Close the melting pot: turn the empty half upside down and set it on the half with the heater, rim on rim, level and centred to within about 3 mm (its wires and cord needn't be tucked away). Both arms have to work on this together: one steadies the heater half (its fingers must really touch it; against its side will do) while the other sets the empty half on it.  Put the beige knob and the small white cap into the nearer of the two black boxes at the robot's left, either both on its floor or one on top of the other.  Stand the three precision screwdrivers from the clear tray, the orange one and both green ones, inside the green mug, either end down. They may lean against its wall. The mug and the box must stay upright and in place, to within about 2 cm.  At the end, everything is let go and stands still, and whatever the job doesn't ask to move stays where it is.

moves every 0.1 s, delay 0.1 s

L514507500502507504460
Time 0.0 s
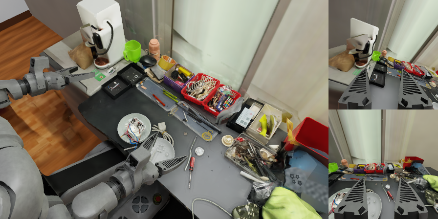C557 R503681334564537568574498432119e377638231 L411685425564538567577470443119e309641299

L528513500503513508460
L524509500503511505460e482526540
L525507500504511505460e482523545
L529513500504514509460
L523509501503511506473
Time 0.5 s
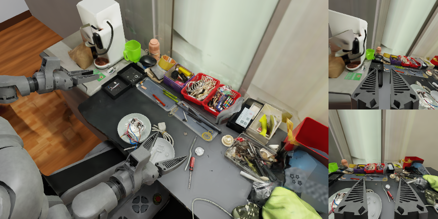C557 R503681334564537568574498432119e377638231 L423691424572544554567481428027e303652316

L524508502504511506489
L529514500504514509500
L521508501503511506500
L522507501504511506500
L527513500505514509500
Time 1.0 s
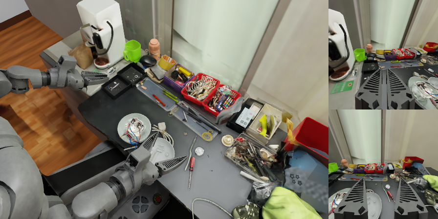C557 R503681334564537568574498432119e377638231 L433696424576549543553492416015e305663341

L533515500505517511500
L532514502506517512500
L531513503506516512500
L530513505506516512500
L528512505507516512500e525486574
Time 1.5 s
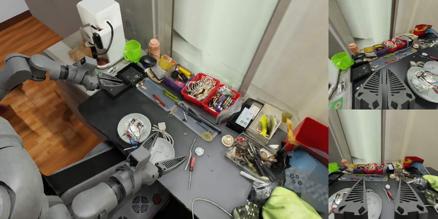C557 R503681334564537568574498432119e377638231 L449705422574562525526507404015e313665373

L527511505507515512500e528480571
L526511508507514512500
L525510510507514512500
L525508509507515512500
L525507510508514512500
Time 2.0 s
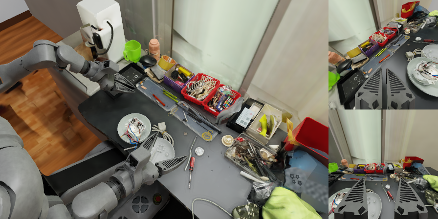C557 R503681334564537568574498432119e377638231 L462714419564576511496517402015e331655404

L525505512508513512500
L525503514508513511500
L526501515508513511500
L527501513508513511500
L529498512508513510500
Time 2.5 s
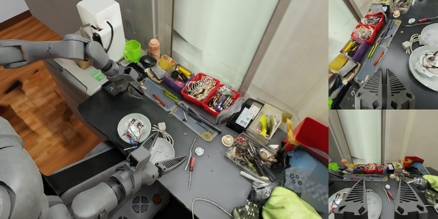C557 R503681334564537568574498432119e377638231 L470723419548588505469522408015e353641421

L531498510508513510500e560455516
L531499508508514510500e562456508
L532497508508514510500
L530498505507513510500
L527498502505511508500
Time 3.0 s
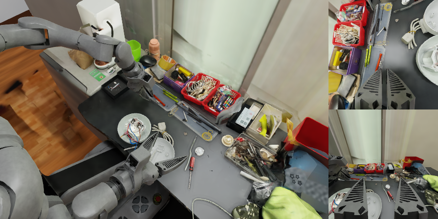C557 R503681334564537568574498432119e377638231 L480729420528596506443522421015e381623426

L523498501504509506500
L514498500503505503500
L511499499502504503500
L508503500502505504500
L510502500502505503500
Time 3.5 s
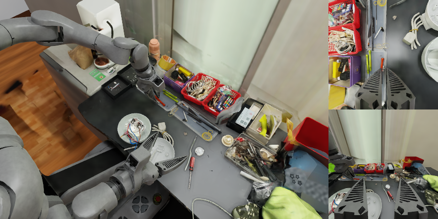C557 R503681334564537568574498432119e377638231 L487730420519598508432519429015e397615421

L508501499502504503500
L506501499502503503500
L507501499502503502500
L507502500502504502500
L505502500501504503500
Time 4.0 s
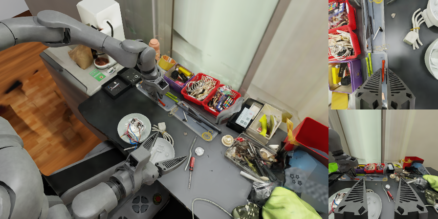C557 R503681334564537568574498432119e377638231 L490731420515598510427518434015e404613417

L504500500
L503499500
hold
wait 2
L501502500
L501504501
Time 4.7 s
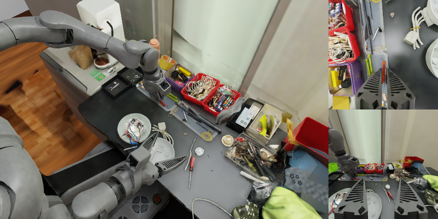C557 R503681334564537568574498432119e377638231 L491732420513599510425517436015e407612414

L501505500
L500505500
L501505500
L501506501
L502507500
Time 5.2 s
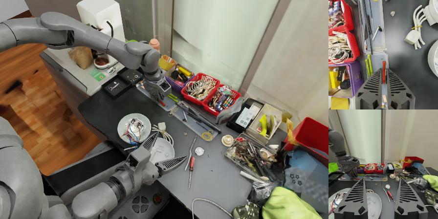C557 R503681334564537568574498432119e377638231 L492733420513599510425516436015e407613414

L501506500
L501506500
L501506501
L501506500
L501505500
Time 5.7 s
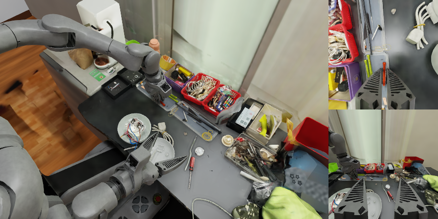C557 R503681334564537568574498432119e377638231 L492736421513599510425516436015e408615413

L501505500
L501504501
L500504500
L500503500
L500503500
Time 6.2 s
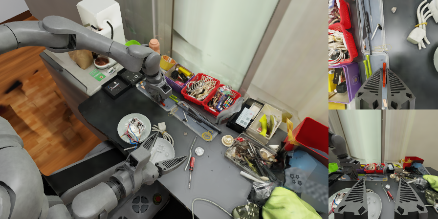C557 R503681334564537568574498432119e377638231 L492737421513599510425516436015e408616412

L501503501
L501503500
L501502500
L500502500
L500502500
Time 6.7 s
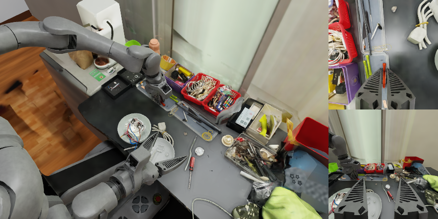C557 R503681334564537568574498432119e377638231 L493738421513599510425516436015e409616412

L500503500
L500503501
L500500500
hold
L500499500
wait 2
L499500500500500500485
L499500500500500500485
L499500501500500500490
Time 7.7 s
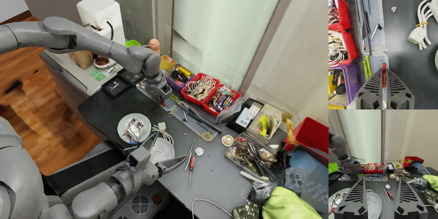C557 R503681334564537568574498432119e377638231 L493738421513599510424517437010e409616412

L500500501500499500491
L500500500500500500491
hold
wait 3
L497479500499496498491
L493458501498493495491
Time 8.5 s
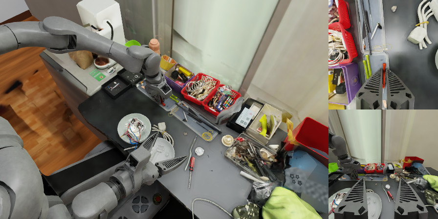C557 R503681334564537568574498432119e377638231 L492736420513599510426516435010e406615414

L492455509498488492491
L490465514498485490491
L488473514497483490491
L486477512496483491491
L486479514497483491491
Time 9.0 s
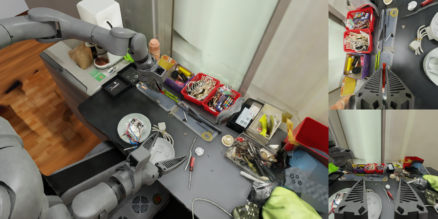C557 R503681334564537568574498432119e377638231 L490717424527596510445524420010e392613424

L486480515498483490491
L489480521500483490491
L494472531503481488491e472480512
L495470539504479487491e471492509
L495472542505478487491e472505506
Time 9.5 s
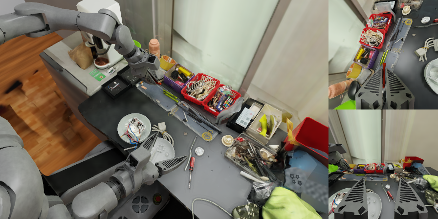C557 R503681334564537568574498432119e377638231 L486707432540590518474530408010e379613429

L495477541505479488491
L493484537505480489491
L490493530504483491491
L491496525503484492491e485504501
L493493526502484490491e485495503
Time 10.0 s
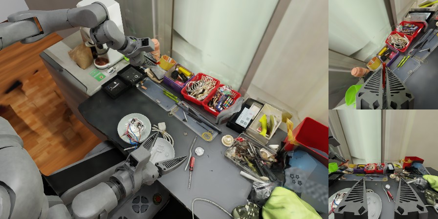C557 R503681334564537568574498432119e377638231 L485698448547580538509538408010e369620430

L495482535504483488491
L492485532504483489491
L489492527503484490491
L488494526503484489491e489458508
L487490529504484488491e502421510
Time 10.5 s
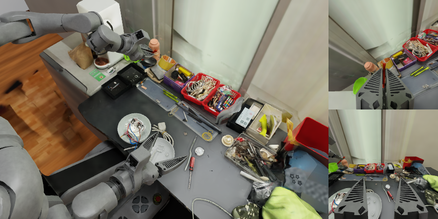C557 R503681334564537568574498432119e377638231 L481695461547569554539539417010e364618430

L484470549507479484491e533381500
L488465547506481485491e535397493
L479463558508478484491e546401483
L473459567510475481491e555411473
L479459559510480484491e545432474
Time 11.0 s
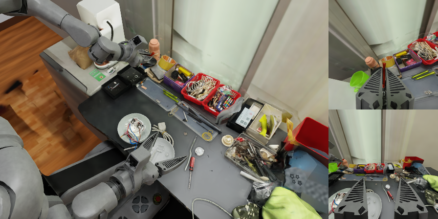C557 R503681334564537568574498432119e377638231 L476699465544564563558534426010e377591429

L480457559511481483491e545450472
L488461548510483483491e545471472
L494474531507486484491
L493486523505487486491
L488492523505487487491
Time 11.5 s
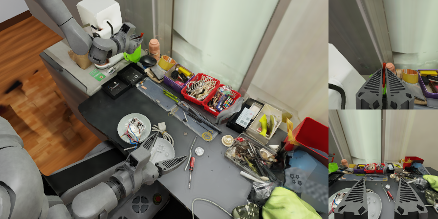C557 R503681334564537568574498432119e377638231 L465688486535546582583525450010e394578420

L487495523505487488491
L486496523504486488491
L484498523504486487491
L483499523504486488491
L486515518503489491491
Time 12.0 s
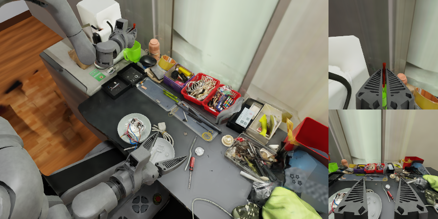C557 R503681334564537568574498432119e377638231 L456685499521533592597508475010e405586415

L492528513503492493491
L494528506501495496491e513532491
L498530500e512528490
L506529497
L502531497
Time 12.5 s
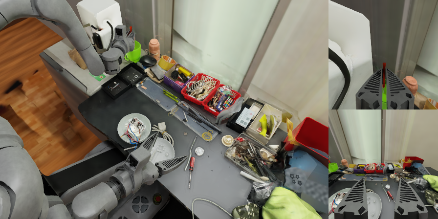C557 R503681334564537568574498432119e377638231 L452696504513529595599500486010e410601412

L502520497
L502516498
L503516498
L502517498e505514493
L503515497e505512493
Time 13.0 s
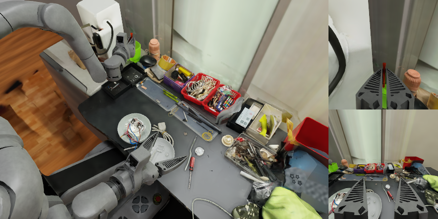C557 R503681334564537568574498432119e377638231 L452706504513529595599500487010e411611410

L505510497
L503508498
L503507499
L503507498
L503508498
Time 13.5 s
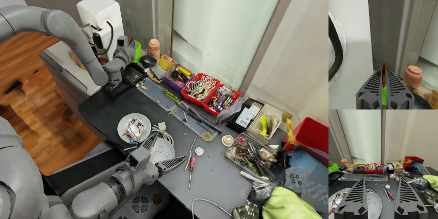C557 R503681334564537568574498432119e377638231 L452709504513529595599500486010e412615409

L503508498
L503506498
L503504498
L503503498
L503502498
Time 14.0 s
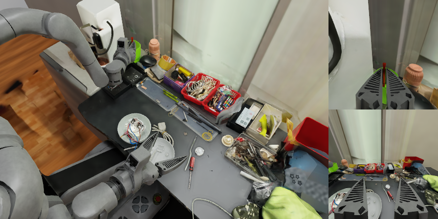C557 R503681334564537568574498432119e377638231 L452711504513529595599500486010e412617408

L503502498
L503502498
L502501499
hold
hold
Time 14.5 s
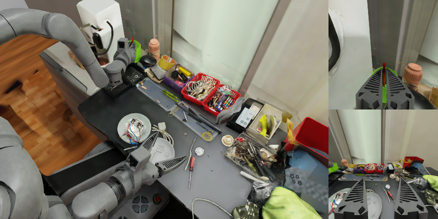C557 R503681334564537568574498432119e377638231 L453712504514529595599500486010e412617408

L501500499500500500514
L500500500500500500508
L500500500500500500506
hold
hold
hold
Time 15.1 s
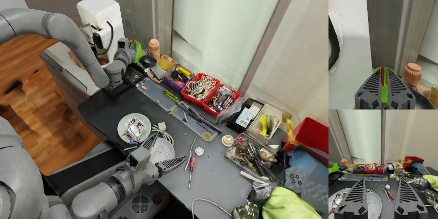C557 R503681334564537568574498432119e377638231 L453712504514529595599500485017e412616408

hold
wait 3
L499487496
L498474493
L499462484493501497500
L500459474486503495500
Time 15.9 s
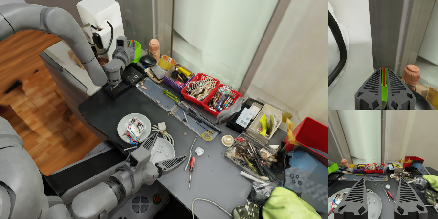C557 R503681334564537568574498432119e377638231 L452707500514532594599500486017e411609409

L507463473487507499500
L512473475491511504500
L519485478495514508500
L519493482498516510500
L521497482499517510500
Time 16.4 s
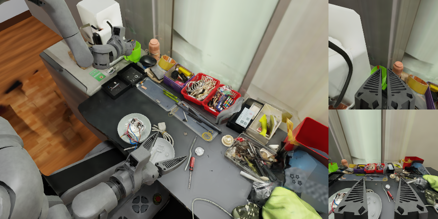C557 R503681334564537568574498432119e377638231 L456696488525549584595502470017e404582415

L521498480499516510500
L522498480499516511500
L521498481499517511500
L521498481499517511500
L520498481499516511500
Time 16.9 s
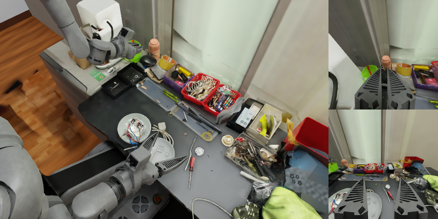C557 R503681334564537568574498432119e377638231 L467697478538557573581518444017e404572411

L520499481500516511500
L519500482500516511500e493487498
L519502480499516511500e491489502
L515503482499515511500
L516505480499516511500
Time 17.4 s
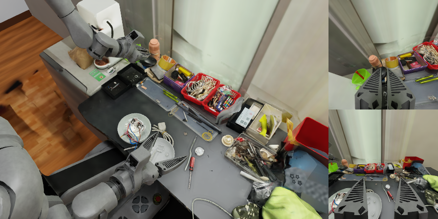C557 R503681334564537568574498432119e377638231 L477699466545568558555530422017e402565408

L519505478499516511500e501494496
L519507476499516511500e501498498
L513510478499515511500
L513513476499515512500
L516513474500516512500
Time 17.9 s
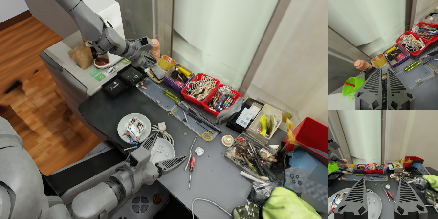C557 R503681334564537568574498432119e377638231 L484703455545577545528536411017e404563405

L515514473500516512500e512507493
L514516472499516512500e511510494
L510518475498514512500
L512518474499515512500
L514518474500516511500
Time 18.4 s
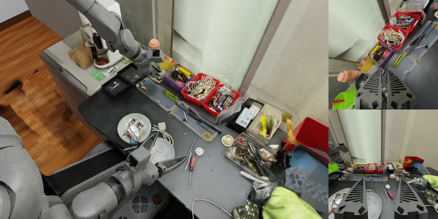C557 R503681334564537568574498432119e377638231 L492711440537588530492535407017e413567398

L515519475500516511500
L516522477500517510500
L517524479500517509500e517528489
L513525484500516508500e513530494
L510523487499513507500
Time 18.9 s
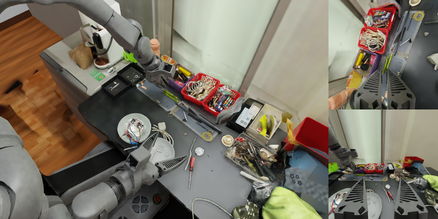C557 R503681334564537568574498432119e377638231 L500719430531593521463532413017e421576390

L509519490499511505500
L505512495500506503500
L505510495500505502500
L506509496500506502500e502513502
L506509496500507502500e501513504
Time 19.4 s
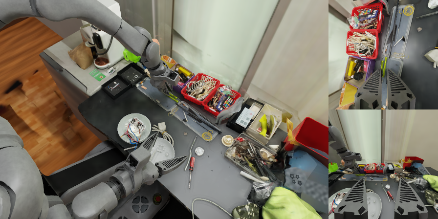C557 R503681334564537568574498432119e377638231 L504726426527595516448528419017e425585388

L502509497500504502500
L501507498500503502500
L503506497500503501500
L503505498500504501500
L503505497500504501500
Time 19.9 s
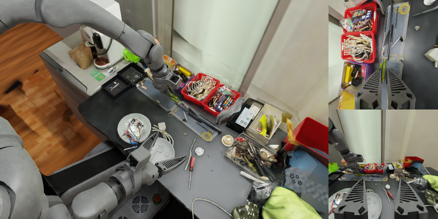C557 R503681334564537568574498432119e377638231 L506729425525596513442526423017e426590388

L503505498500504501500e500509503
L502504498e499507506
L499503500
L498502502
hold
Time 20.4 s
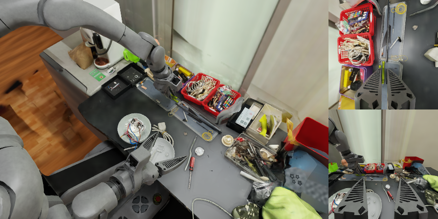C557 R503681334564537568574498432119e377638231 L507731424525596512439526425017e426593388

hold
hold
L500502501
L500504501
L500506500
L500506500
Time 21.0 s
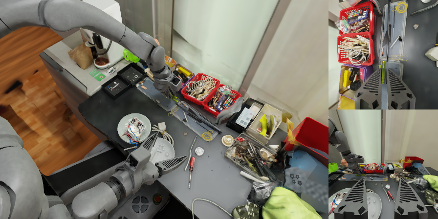C557 R503681334564537568574498432119e377638231 L507732424525596513439526425017e426594388

L500506500
L501506500
L501507500
L501507500500502500500e498508505
L501506500e498508506
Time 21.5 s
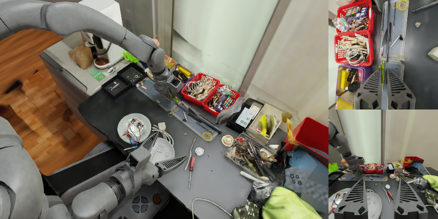C557 R503681334564537568574498432119e377638231 L507734425525596513438526426017e426596388

L499506501
L499504501
L500503500
L501503499
L501503499
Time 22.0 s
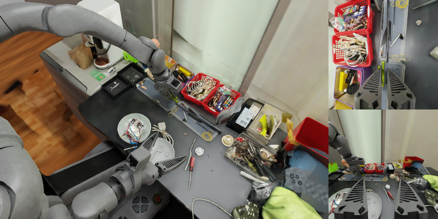C557 R503681334564537568574498432119e377638231 L507736425525596512438526426017e426599389

L501503499
L501503499
L501503500
L500503500e498504505
L500502500e498504506
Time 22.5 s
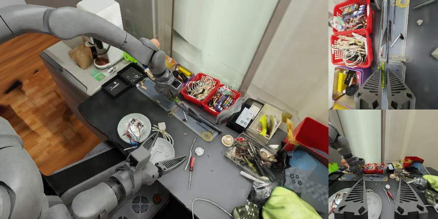C557 R503681334564537568574498432119e377638231 L508737425525596512438526426017e426600389

L497504501
L498503500
L500500500
L500500500
hold
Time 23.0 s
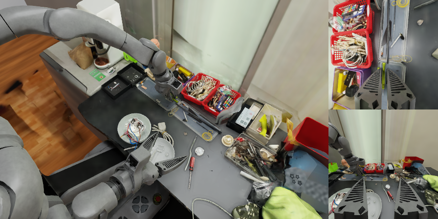C557 R503681334564537568574498432119e377638231 L508737425525596512438525426017e425601390

hold
hold
L499501500500500500483
L500501500500500500483
L500500500500500500491
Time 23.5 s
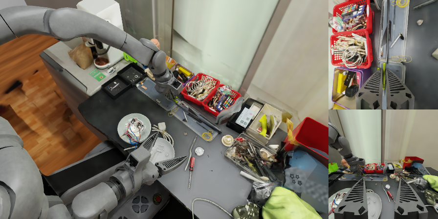C557 R503681334564537568574498432119e377638231 L508738425525596512438525426010e425601390

L500500500500500500491
L500500500500500500491
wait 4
L494479499499497498491
L488459499499494496491
L488451507498488492491
